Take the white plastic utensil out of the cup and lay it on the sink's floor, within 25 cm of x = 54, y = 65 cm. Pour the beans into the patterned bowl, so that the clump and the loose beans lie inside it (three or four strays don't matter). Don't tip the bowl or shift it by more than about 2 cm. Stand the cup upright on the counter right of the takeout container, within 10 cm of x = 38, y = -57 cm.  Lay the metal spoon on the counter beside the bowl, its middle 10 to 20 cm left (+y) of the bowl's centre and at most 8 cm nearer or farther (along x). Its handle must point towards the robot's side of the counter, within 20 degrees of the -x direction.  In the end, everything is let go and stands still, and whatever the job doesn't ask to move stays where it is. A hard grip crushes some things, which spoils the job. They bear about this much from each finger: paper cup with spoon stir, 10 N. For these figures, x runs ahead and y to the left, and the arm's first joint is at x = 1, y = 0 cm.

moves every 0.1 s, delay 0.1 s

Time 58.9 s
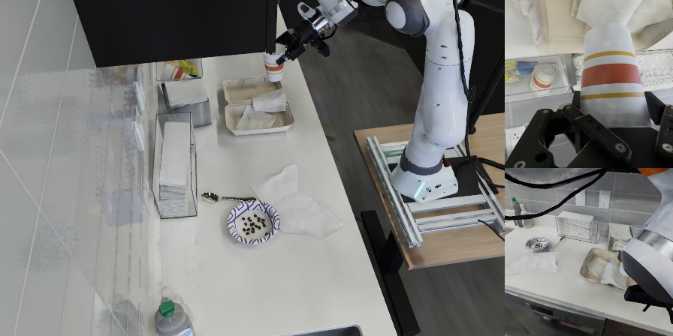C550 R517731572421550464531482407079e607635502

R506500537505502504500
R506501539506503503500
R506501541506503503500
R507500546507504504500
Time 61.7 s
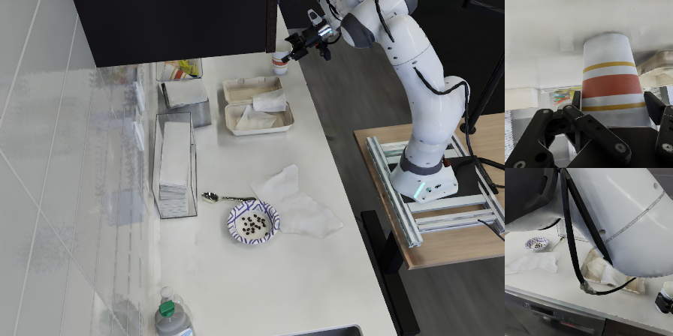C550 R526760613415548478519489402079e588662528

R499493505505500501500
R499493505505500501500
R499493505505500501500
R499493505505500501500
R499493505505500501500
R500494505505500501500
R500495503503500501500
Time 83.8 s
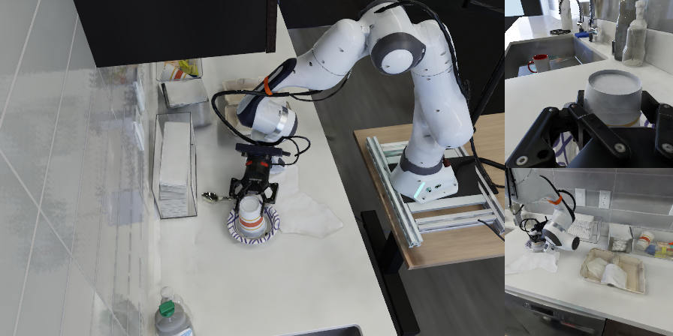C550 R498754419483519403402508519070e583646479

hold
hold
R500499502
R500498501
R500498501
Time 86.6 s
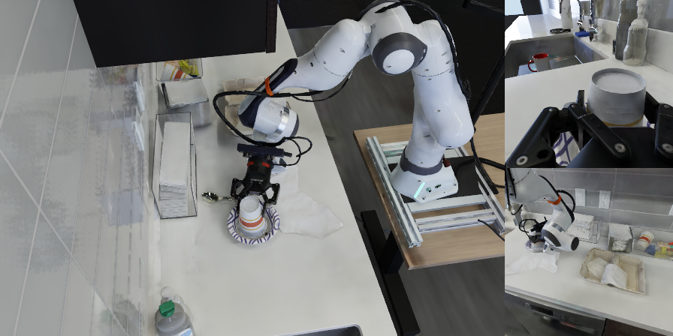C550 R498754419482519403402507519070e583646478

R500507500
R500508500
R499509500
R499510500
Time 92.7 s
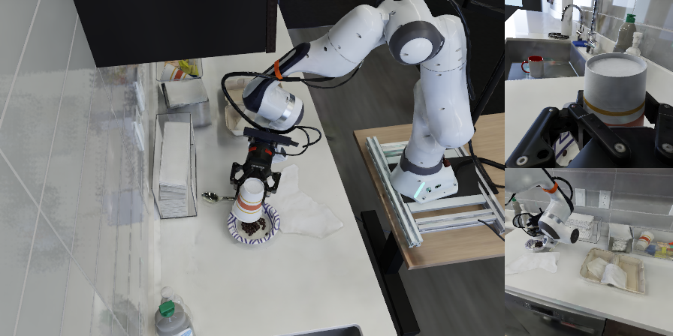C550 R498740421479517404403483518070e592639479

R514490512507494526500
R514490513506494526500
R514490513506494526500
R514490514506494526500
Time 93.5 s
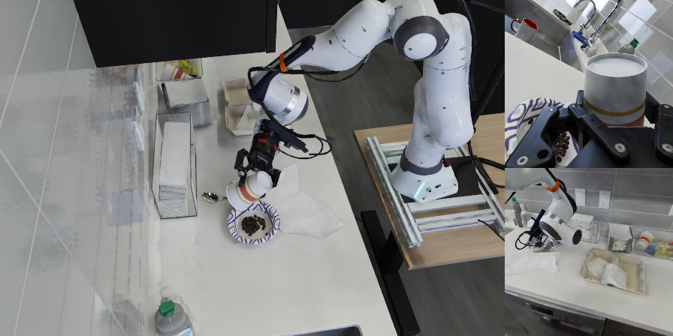C550 R499737428476516404426434507070e596637481

R515488531508497526500
R516487540509498526500
R517486546509499525500
R516488534507499518500
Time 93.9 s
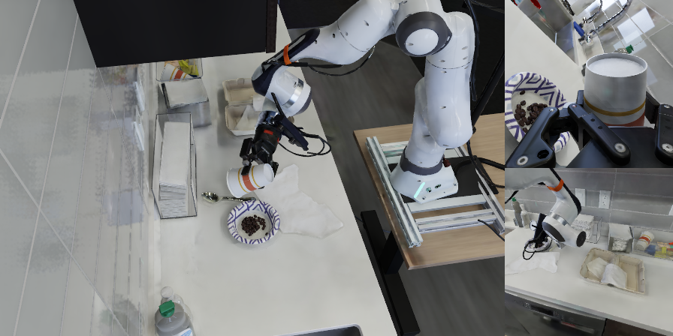C550 R500735438472517406445416501070e599636483

R516488535507500517500
R516488536508500519500
R515490529507499515500
R516489535507500516500
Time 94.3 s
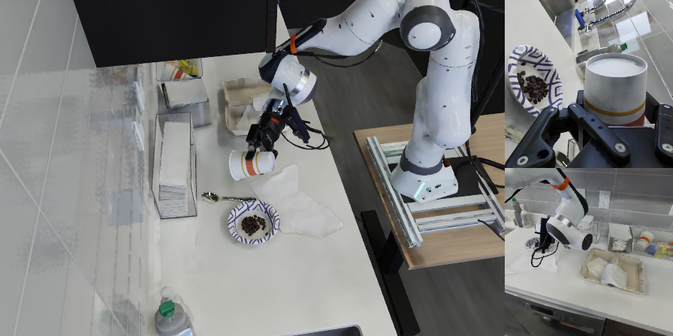C550 R501733448466518408461408496070e603634486

R516489538508500519500
R515490531507500515500
R515489535507500517500
R515489537508500519500
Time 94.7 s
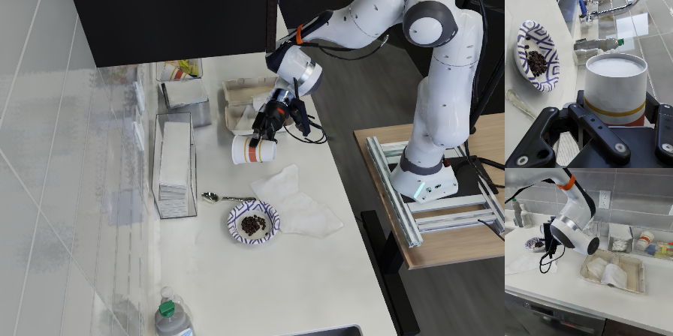C550 R502731459460518410476403491070e606633488

R514490529507499515500
R515490534508500516500
R515490537508500517500
R514490531507500515500
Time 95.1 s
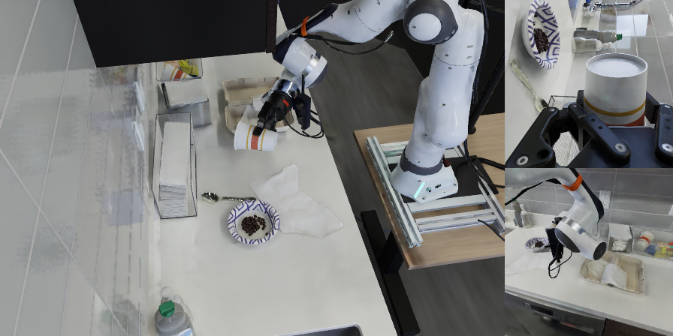C550 R503730469455517412493401484070e608632490

R514491535508501514500
R514492538509501514500
R514492537509501513500
R514491541510501512500
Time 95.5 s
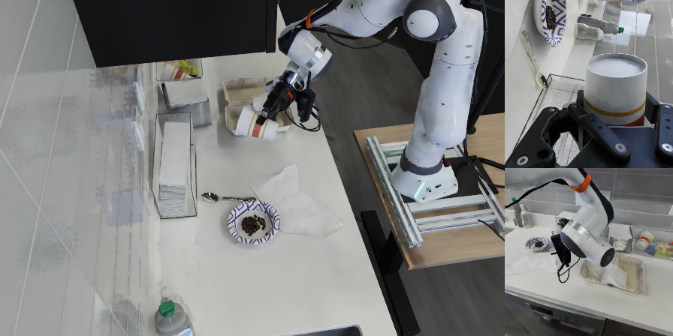C550 R504729481449517416506403477070e609632492

R514492544510502511500
R513492546511502510500
R511492533508501507500
R509493534509501507500
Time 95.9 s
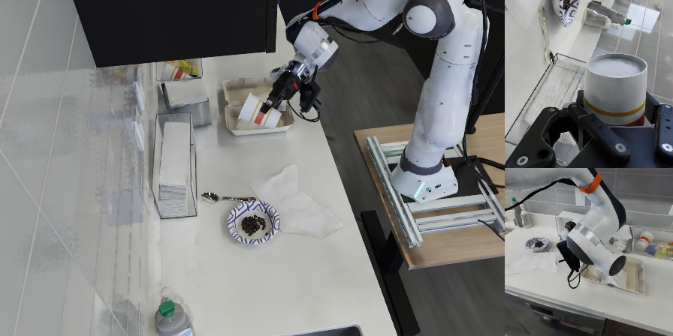C550 R506728494443519420514406468070e611632494

R508493536510501508500
R508494543511502508500
R508495537509501506500
R508496539510502506500
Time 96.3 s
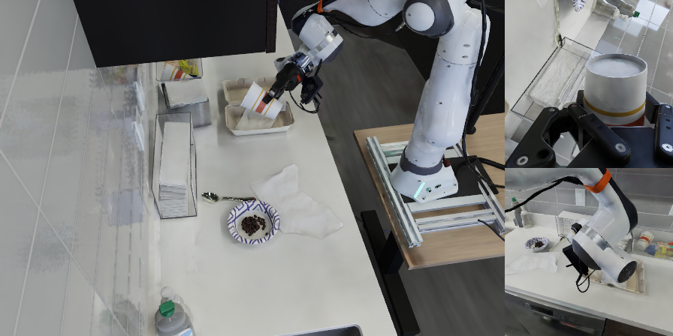C550 R507727505438520425519410460070e613632496

R508497540511502507500
R508498545512502508500
R507499537510501506500
R507500539510502506500
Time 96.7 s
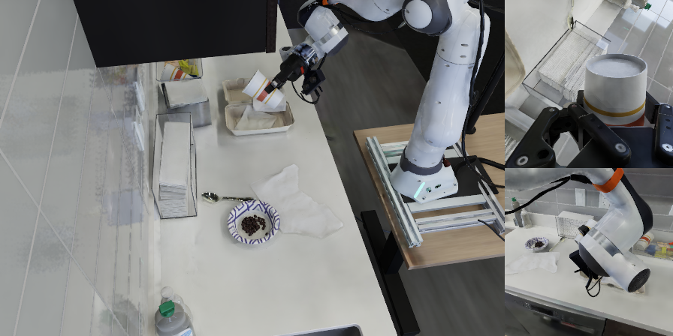C550 R509725517432521430524416452070e614632497

R506501541510502506500
R506502546511502507500
R505502538509501505500
R504502540509502506500
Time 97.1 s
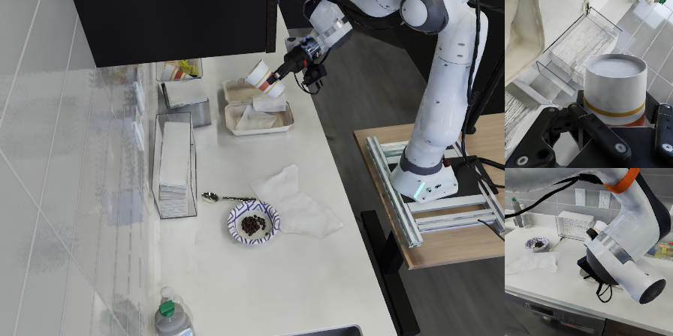C550 R510725529427522436526422443070e614632499

R504501542510502507500
R504501547511503508500
R503500539508502507500
R503500541508503507500
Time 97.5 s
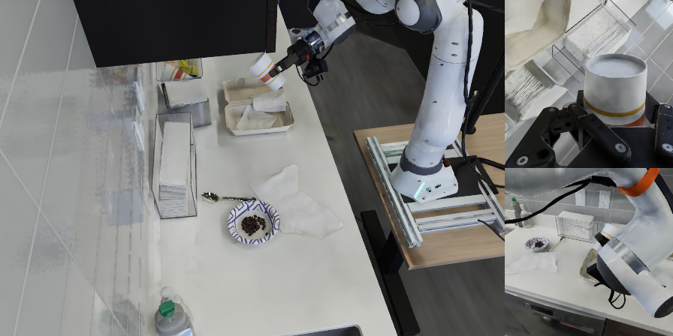C550 R512725540423523441528429435070e612633502

R502501543509503508500
R503502549510504509500
R502501540508503507500
R503503541508503507500
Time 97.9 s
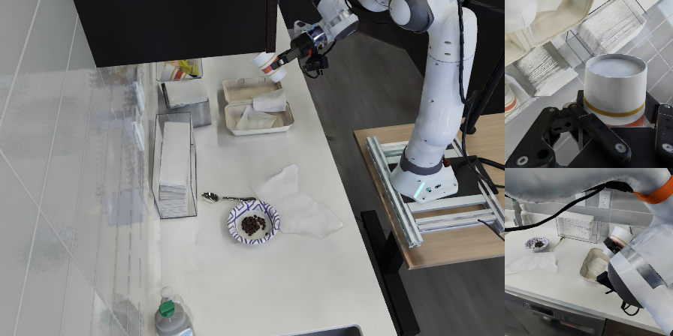C550 R513725552418522447530437428070e610635505

R503503543508503508500
R504504548510504509500
R504504540508503507500
R505505542508503507500
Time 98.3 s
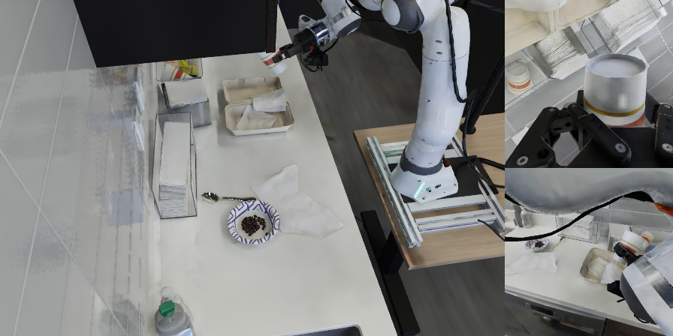C550 R514726563414520453530445422070e607638509

R504504543509503508500
R505504549510504509500
R504504540508503507500
R505505541508503508500
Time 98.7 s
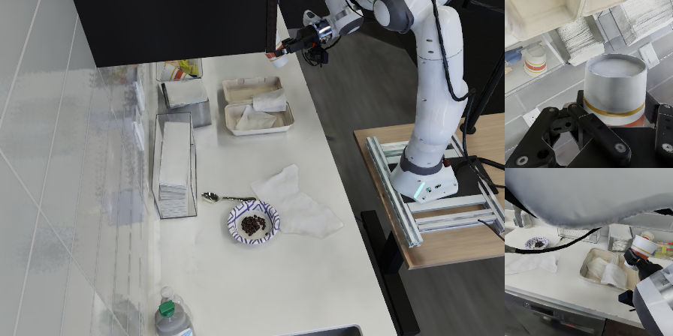C550 R516727575410518459529454416070e604641513

R504505543509503508500
R505505549510503509500
R504505540508502507500
R505508541509502507500
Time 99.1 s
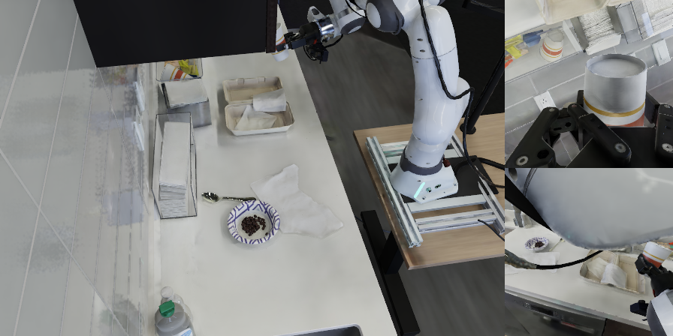C550 R518728587407514465528463411070e601645519

R504511542510503508500
R504513546511504509500
R505520546511504510500
R505527544512504511500e495536537
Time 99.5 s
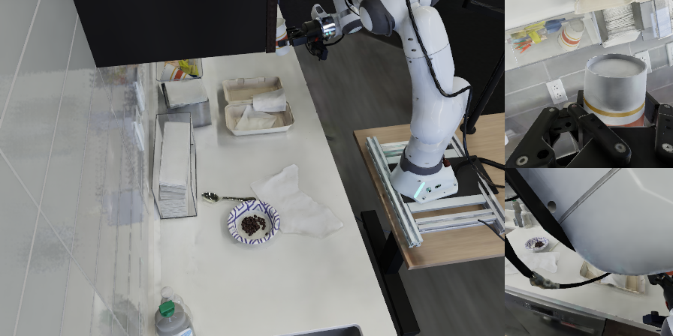C550 R520731599404510472524474407070e599651525

R503530539511504510500e497536536
R502536532510503509500
R500540526509503509500
R499540521508502508500
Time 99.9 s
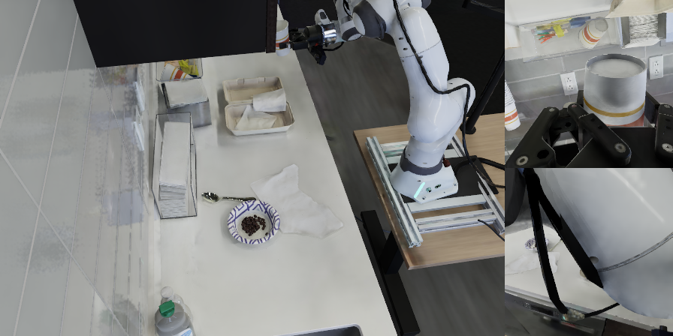C550 R522741609402504479520485403070e597660533

R498542516506501507500
R498540513505500506500
R498536510504500505500
R499530509503499504500
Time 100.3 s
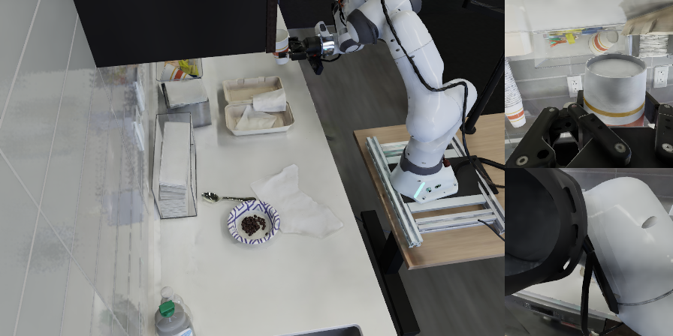C550 R522753612402501481518491402070e595669539

R499519507502499503500
R499513506502499503500
R498510505501499503500
R498509504501499503500
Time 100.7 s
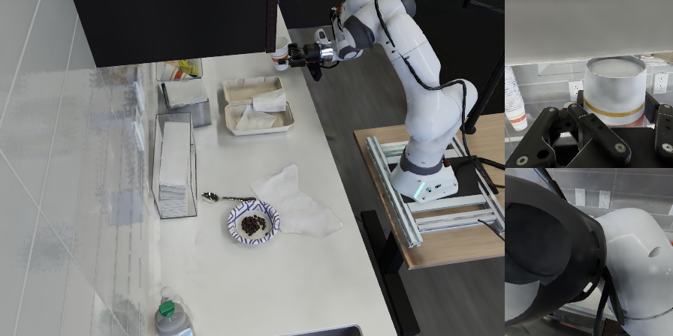C550 R522759612402501482518492402070e594674541

R499508504501499503500
R502507504
R505506505
R505503505
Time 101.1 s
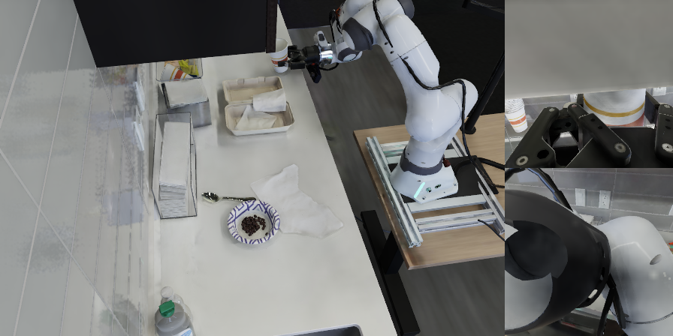C550 R522762613402501481518492402070e594676542

R506503505
R506503504
R505502503
R503502502
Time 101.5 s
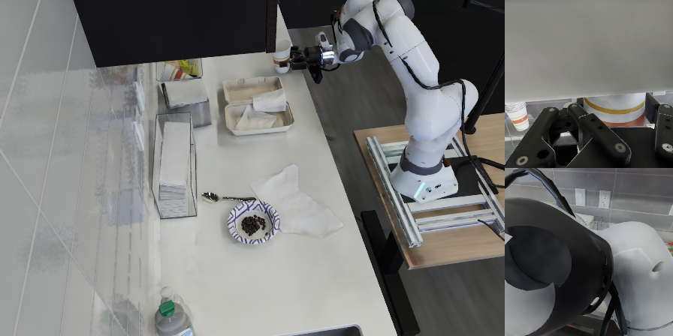C550 R524763614402500482518492402070e594677543

R502501502
hold
hold
hold
hold
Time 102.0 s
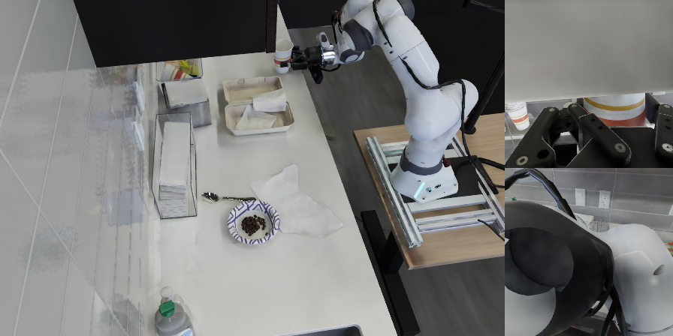C550 R524763614402499482518493402070e595678544

hold
hold
hold
R499500497
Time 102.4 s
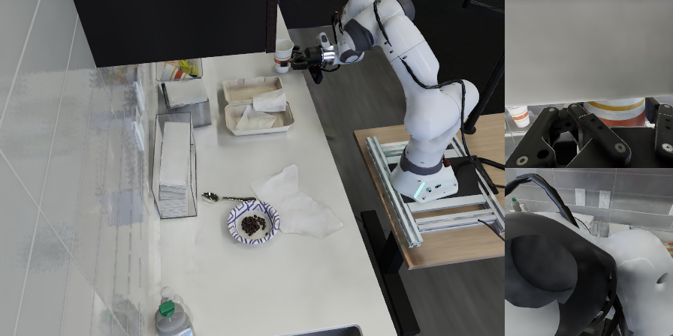C550 R524763615402497482518493402070e596679545

R500500497
R500500498
R501500498
R501501498
R501501498
R501501498
R501501498
R501501498
hold
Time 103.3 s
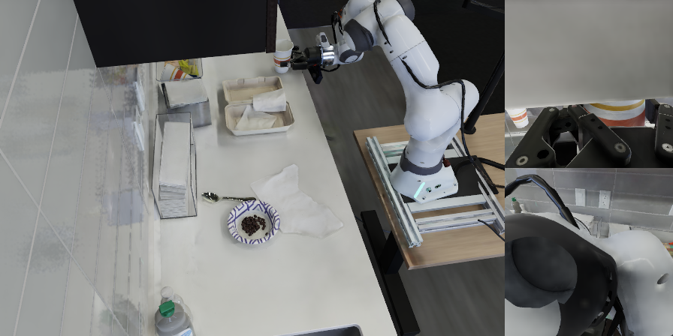C550 R524763614402498481519493402070e596679545

hold
hold
R500499500500500499518
R500498501500500499518
R502498502500500499516
